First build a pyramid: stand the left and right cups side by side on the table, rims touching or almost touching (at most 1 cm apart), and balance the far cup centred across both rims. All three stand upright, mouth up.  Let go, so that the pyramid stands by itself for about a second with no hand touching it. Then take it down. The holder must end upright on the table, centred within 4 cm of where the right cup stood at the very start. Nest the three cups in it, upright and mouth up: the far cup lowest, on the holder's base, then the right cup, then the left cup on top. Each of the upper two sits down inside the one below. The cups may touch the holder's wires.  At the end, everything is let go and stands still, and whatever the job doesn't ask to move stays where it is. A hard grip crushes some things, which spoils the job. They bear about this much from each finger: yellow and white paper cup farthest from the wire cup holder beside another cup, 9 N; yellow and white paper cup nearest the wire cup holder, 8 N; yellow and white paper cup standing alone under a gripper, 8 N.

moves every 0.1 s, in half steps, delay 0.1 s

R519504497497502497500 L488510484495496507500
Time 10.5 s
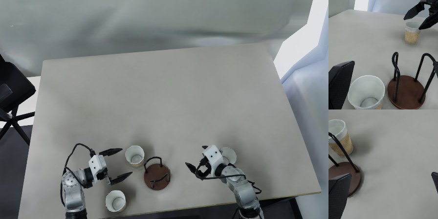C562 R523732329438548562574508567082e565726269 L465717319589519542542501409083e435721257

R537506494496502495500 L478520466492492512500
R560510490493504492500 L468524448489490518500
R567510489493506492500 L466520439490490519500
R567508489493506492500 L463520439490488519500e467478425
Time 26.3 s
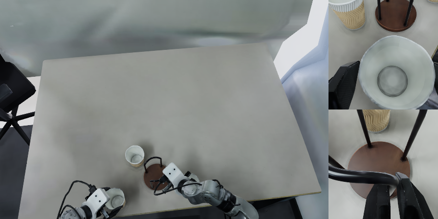C562 R497751316447566553571501571006e558723277 L454738294560563550563501423072e426713228

R506458495
R503444495
R502458496
R500478497
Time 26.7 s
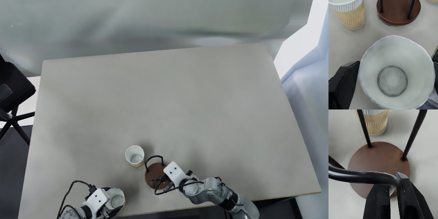C562 R498744316447566553571500571006e558721278 L454738294560563550563501423072e426713228

R500492500
R498492501
R498492501
R498492501
R498494501
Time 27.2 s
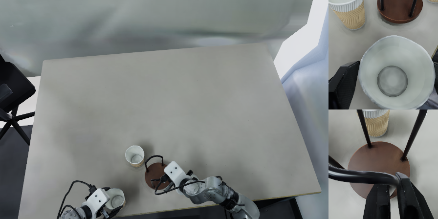C562 R498743316447566552571501571006e558720279 L454738294560563550563501423072e426713228

R498496501
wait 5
R517500517500498500495 L515500505500504500500
R536500535 L532500512500508500500
R556504552502498499495 L551502516499512498500
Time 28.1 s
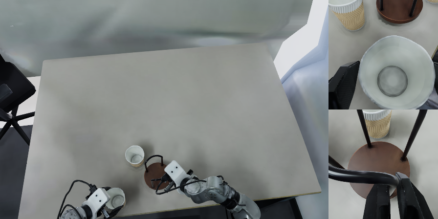C562 R500743317445566551569502572006e560719278 L457737295561563549561502421072e426713230

R564506556500496497495 L558506516497512500500
R566504554 L561510516496514498500
R547502542 L543512507494510500500
R552506532500498500495 L543514507494510500500
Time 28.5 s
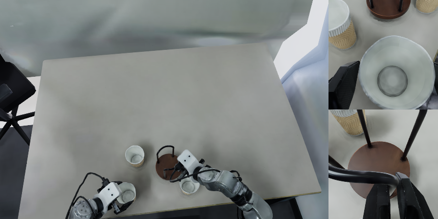C562 R511743327445566551569500573006e567714277 L466737299564563544555502417072e426714237

R560506527 L552510511497512500500
R581506536502496499495 L564506519499516498500
R562508526 L549512511496512501500
R561508516 L545512512496510501500
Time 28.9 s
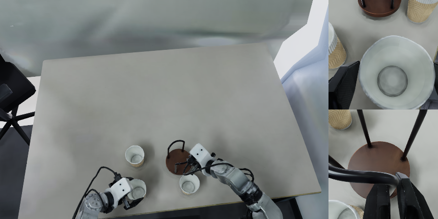C562 R521743331443566549566501575006e572710274 L476737301569562538548501412072e428716245

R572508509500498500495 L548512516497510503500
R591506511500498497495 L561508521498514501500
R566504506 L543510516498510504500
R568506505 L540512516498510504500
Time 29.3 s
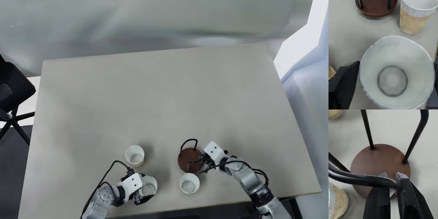C562 R532743332441565548564501577006e576707270 L485738304571562532541500409072e431718254

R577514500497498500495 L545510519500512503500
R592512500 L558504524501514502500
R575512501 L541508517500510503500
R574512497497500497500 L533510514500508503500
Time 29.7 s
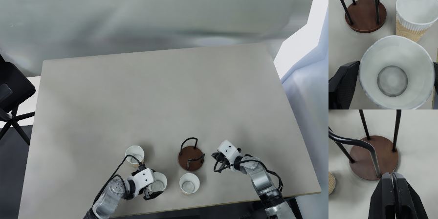C562 R544743332439564547562502578000e579705267 L493739307573563527535500406072e436719260

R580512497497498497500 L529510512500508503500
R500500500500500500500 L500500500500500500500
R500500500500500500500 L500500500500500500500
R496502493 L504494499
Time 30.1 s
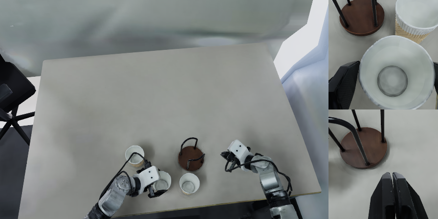C562 R545742332436563545559501581000e580704266 L493741308572565526535499406072e438720263

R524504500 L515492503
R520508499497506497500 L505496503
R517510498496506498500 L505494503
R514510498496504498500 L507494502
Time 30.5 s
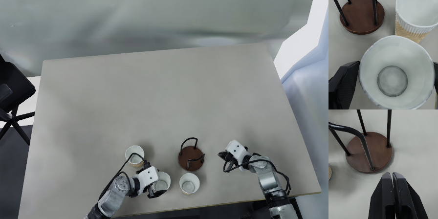C562 R547742332436562546559501581000e580704266 L494741308573564525534498406072e437720262

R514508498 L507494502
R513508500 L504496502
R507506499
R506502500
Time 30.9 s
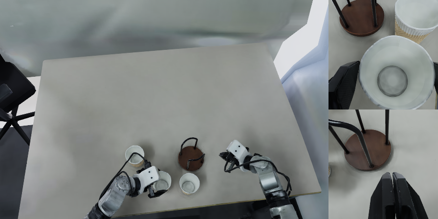C562 R548743332437563546560502580000e580704266 L495740308573563525534499406072e438720263

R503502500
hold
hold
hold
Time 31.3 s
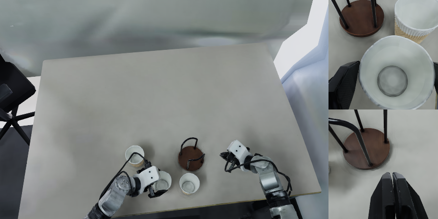C562 R549743332437563546561502580000e580704266 L495740308573563525533499406072e438720263

hold
R499500498500500500532 L503500500
R499500498500500500532 L504498502
R489502499500506500522 L505500503501502502500
R477506498500512497505 L507500505
R456510495499522498500 L510504505501502502500
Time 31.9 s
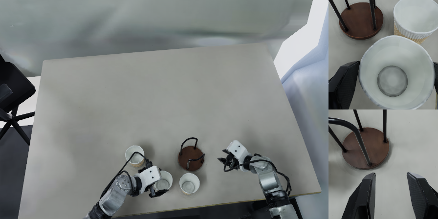C562 R548744332440564548563501578031e580705266 L496740309573563525532500405072e438720264

R442510494499530498500 L511504504503504500500
R433512492497532500500 L508506503
R433512492497532500500 L508504503
R446518502497522500500 L508506503
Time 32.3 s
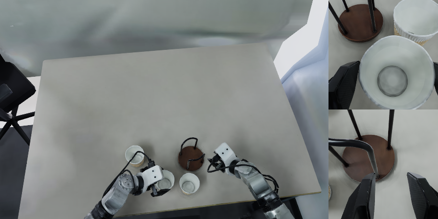C562 R538746332451565558577500564031e578708267 L498741309574563524531501405072e440720265

R459522514497514500500 L508506503
R477518520500506500500 L505506503
R487524516 L505508503
R496514511 L505508503
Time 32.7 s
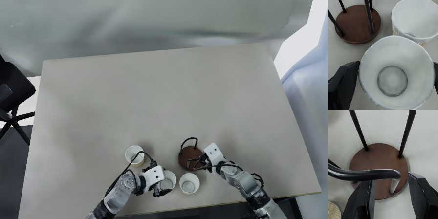C562 R532750334454566559580502560031e575712270 L500742309574563523530500405072e441721265

R495504510 L507508502
R497500503502500499469 L506510500
R496500501502500499469 L504510502
R496498501500498500483 L503512500
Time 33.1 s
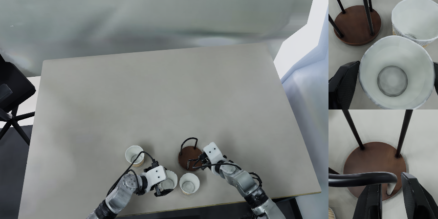C562 R532751335455566560580501559006e574712271 L501743309574563524530501405072e441721265

R494498500501498502494 L503512500
R494498500501498502494 L504512499
R496498501501500502494 L503512500
R497486500 L502510499
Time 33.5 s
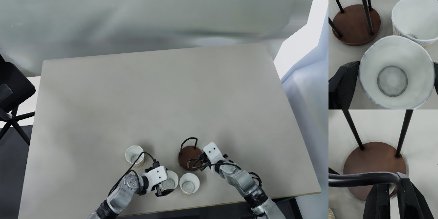C562 R532751335455566560580501560006e574712271 L502744309574563524530501405072e442722265

R497476500 L502508499
R497476500 L502506499
R498472504 L502506499
R500472506 L499506498
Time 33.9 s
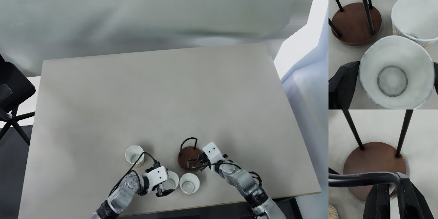C562 R531749334455567559580501560006e574711271 L502745309574563524530501405072e442722265

R501470504 L499506498
R500470503 L499504498
R498472504 L499504498
R498474504
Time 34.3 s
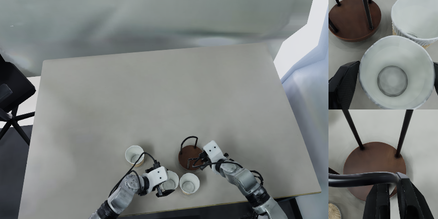C562 R532746334455567559580501560006e574710272 L502745309574563524530501405072e442723265

R500478506
R501484504
R498486504
R501488504
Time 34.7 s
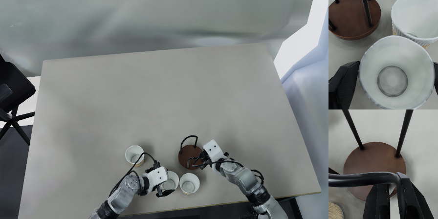C562 R532745334455567559580501560006e574709272 L502745309574563524530501405072e442723265

R500488506
R500488506
R498490504
R500494503
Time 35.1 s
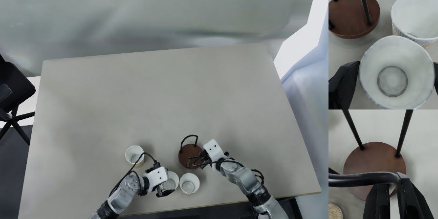C562 R532744335455566560580501560006e574709272 L502745309574563524530501405072e442723265

hold
hold
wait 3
R510500499500498500494 L500500500500500500511
R520502499 L500500500500500500511
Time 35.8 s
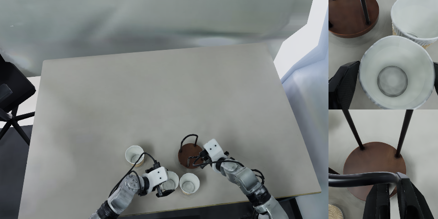C562 R532743335454566560580501560006e575709271 L502746309574563524531500405075e442723265

R536504496500496500494 L497490500500500500507
R547512494499494498494 L494480500
R561512495499494498494 L492470497
R566510493499492498494 L495462497
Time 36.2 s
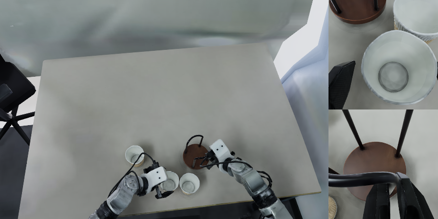C562 R539743334452565559578501563006e578706268 L500744309572565525532501405081e441722265

R572514491499490498494 L489464499502500496500
R574514491499490498494 L483466502502498496500
R574514491499490498494 L461472516500486497500
R577514491497492500494 L443476526500476497500
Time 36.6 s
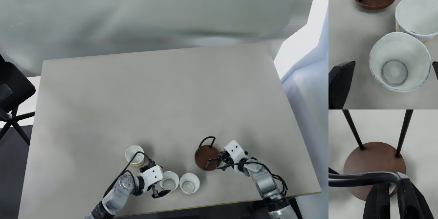C562 R551743333448565556574501567006e581704264 L496740310572564527535501406081e439720264

R564516492497494500494 L428480533500470497500
R553518491496494498494 L427482534500468497500
R543518492 L434482533502472496500
R536522493 L432484535502470496500
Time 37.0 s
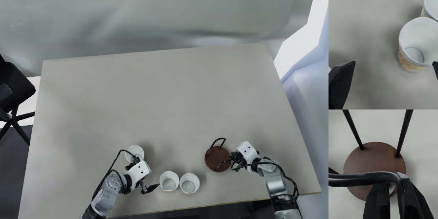C562 R559745333446565553571501571006e581703263 L483738315566565539551501414081e435718261

R529526494497500497494 L428486536502470496500
R520528493 L435486532503472497500
R516528491 L444486530502474499500
R512526492 L453488525502478499500
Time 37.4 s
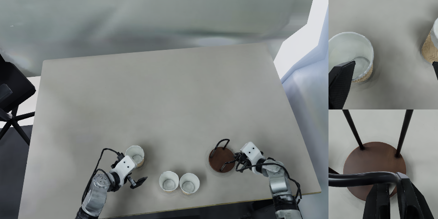C562 R563747333446565554570500571006e581704263 L472737320559564549564501423081e433717258

R511526491 L457492521502480499500
R509524492 L466490519503484497500
R510522494 L472492516502486499500
R509518492 L481492511502490499500
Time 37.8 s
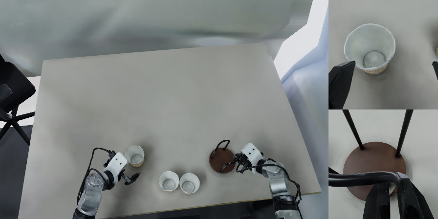C562 R563749333446564554570500571006e581705263 L467737322554564555571500430081e433717258

R508518493 L482494510502492499500
R508516493 L482492510503492500500
R508518493 L481492511503490500500
R506518492 L481492511503490500500
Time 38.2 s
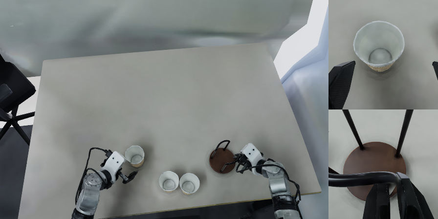C562 R563749333446565554570500571006e581706263 L464736323552564557574500433081e433717258

R506518492 L479494510502490499500
R508518491 L485496507502494499500
R509516492 L490496506
R508516493 L494494505
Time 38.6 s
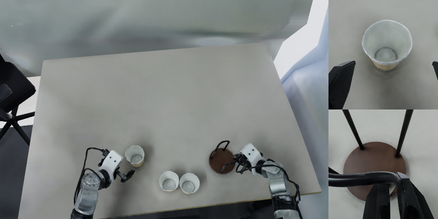C562 R563750332446564554570500571006e581706263 L462737324550564558577499436081e433717258

R508514493 L495494504
R506512492 L497494503
R506510495 L497494503
R506508495 L497494503
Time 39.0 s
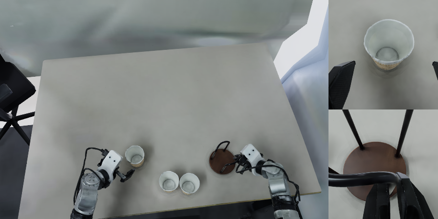C562 R563751332446565553570500571006e581706263 L462736324550564559577499436081e432717258

R505508496 L498496501
R502506496
R503506495
R502506496
R502506496
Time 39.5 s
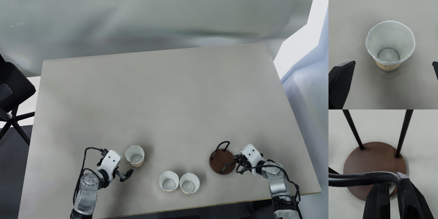C562 R563751332446565553570500571006e581706263 L462736325549563559577500436081e433717258

R503506497
R500506497
R503504497
R500504497
R500504497
R502504499
L507514508
L512528516
L522546529
L527554537
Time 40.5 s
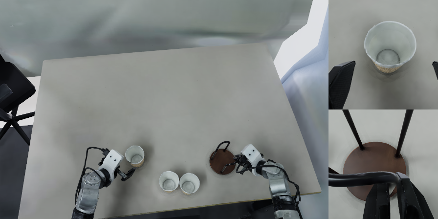C562 R563751332446565553570500571006e581706263 L464740327550563559577499436081e435718259

L530542540
L527530540
L523518530
L517510522
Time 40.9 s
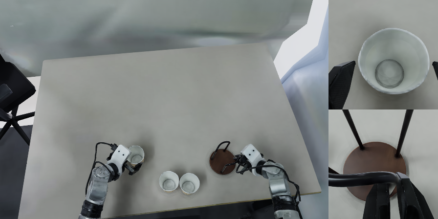C562 R563751332446565553570500571006e581706263 L469745334550563560577499436081e439720264

L510506512
L509502508
L508500503500502503488
L507500502501502502488
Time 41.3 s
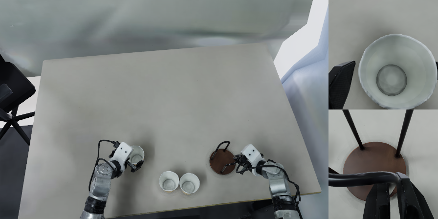C562 R563751332446565553570500571006e581706263 L469746335549563560577499437077e441720266

L507500502501502502493
L507500499
L507492499
L507482499
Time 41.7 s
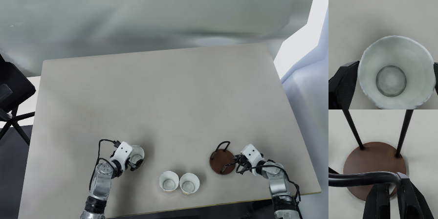C562 R563751332446565553570500571006e581706263 L470745335549563560577500436072e441720266

L504460499
L503442500
L503440497
L505448496
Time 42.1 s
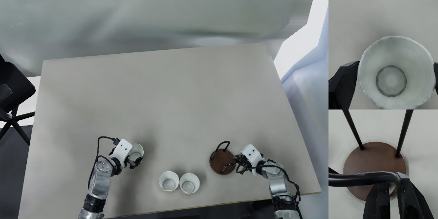C562 R563751332446565553570500571006e581706263 L469738336548564560578502437072e440717268

L503470497
L506486498
L504494499
L504494499
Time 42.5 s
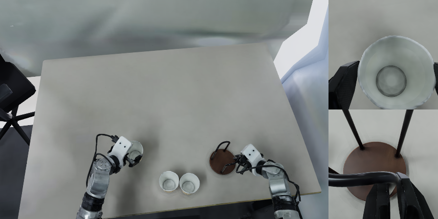C562 R563751332446565553570500571006e581706263 L469735336548564560578501437072e440715269

L504494499
L504494499
L504494499
L503496500
hold
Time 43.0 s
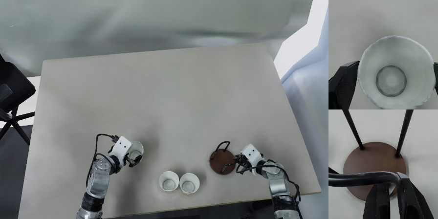C562 R563751332446565553570500571006e581706263 L470734336549564560577501436072e440714269

hold
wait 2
L515486490500506500500
L530474479500512500500
L557454462500522500500
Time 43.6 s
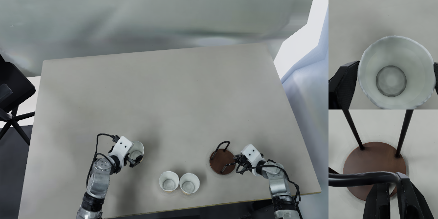C562 R563751332446565553570500571006e581706263 L472732334551563558575501434072e440713269

L572444449500530500500
L575450446498530501500
L569466448497528500500
L566476451496524501500
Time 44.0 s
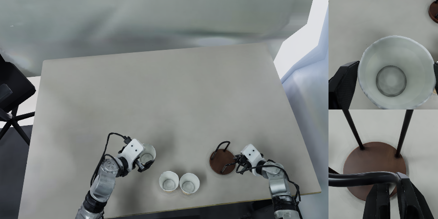C562 R563751332446565553570500571006e581706263 L485722326560563550563502422072e441710272

L543488468497516500500
L543492468497516500500
L551494464497518500500
L566492454498522501500
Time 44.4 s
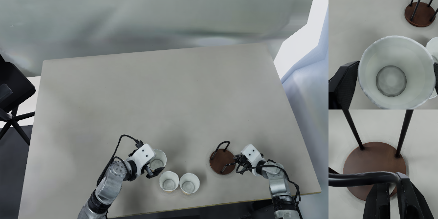C562 R563751332446565553570500571006e581706263 L494719320566563540552500415072e444710274

L543496471500514500500
L540502470500514500500e509496508
L543504471500514500500e509494508
L554504461497518500500
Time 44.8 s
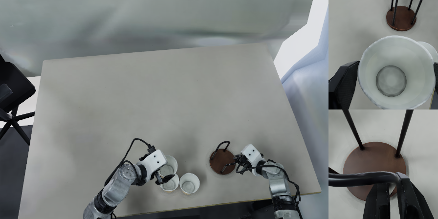C562 R563751332446565553570500571006e581706263 L503718314570563534543501410072e447710276

L543506471497514500500
L530516479497510503500
L521520487500506503500
L516522488498506501500
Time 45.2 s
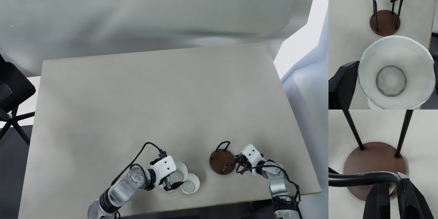C562 R563751332446565553570500571006e581706263 L509719309573563528536501407072e449710277

L513522491e492500497
L509516495e488494495
L509518495
L509518498
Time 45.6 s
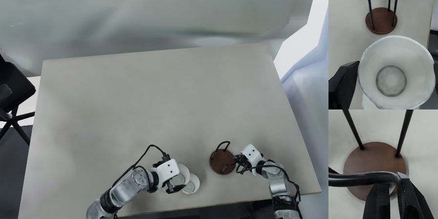C562 R563751332446565553570500571006e581706263 L511721308573563527534501406072e449710277

L504520502
L501522502
L500514503e490500495
L498510504e492496497
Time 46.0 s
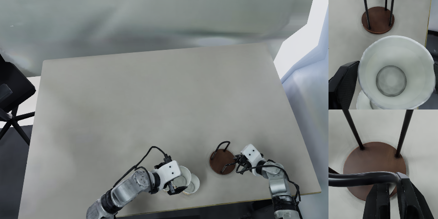C562 R563751332446565553570500571006e581706263 L511724308573563527534500406072e448711276

L500506500
L503504500
L500504503
L500502503
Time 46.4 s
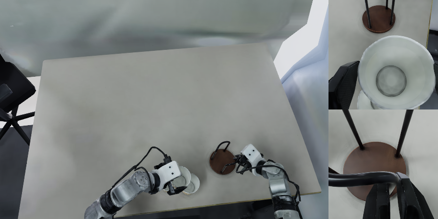C562 R564751332446565553570500571006e581706263 L511724308573563526534500406072e447710276

L500502503
hold
hold
hold
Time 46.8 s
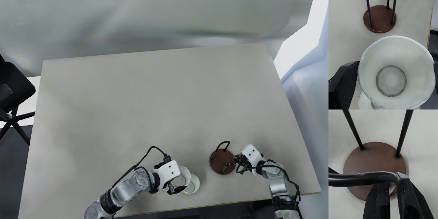C562 R564751332446565553570500571006e581706263 L511724308573563527535500406072e447710276

hold
L500502500500502500511
L500500500500502500511
L497492500500500500507
L492484499
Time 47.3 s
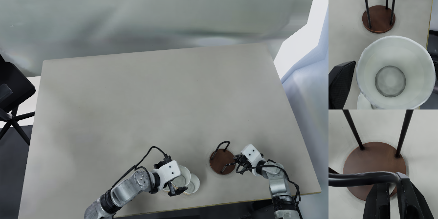C562 R564751332446565553570500571006e581706263 L511724308573563526534500406081e447710276

L487474498
L486470493e483470499
L482470494e475466493
L478472496500502497500
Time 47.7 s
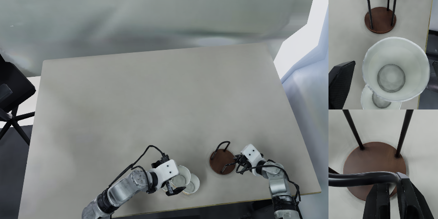C562 R564751332446565553570500571006e581706263 L508720308572563527535501406081e444707275

L456480498502502493500
L438482501502502490500
L447486503506502492500
L447488506508502491500
